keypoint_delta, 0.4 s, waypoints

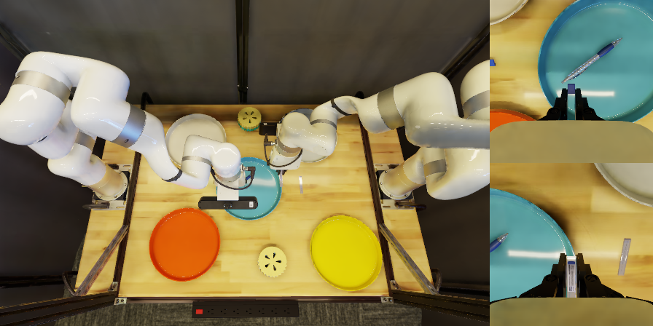R 136 932 344, -2 100 -9, 100 2 1, 10. L -46 922 280, 0 100 3, 100 0 0, 9. Camera 1015, 0 93 37, 100 0 0

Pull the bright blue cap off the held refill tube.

R551551490509501500497500500 L402538513492501500504501500
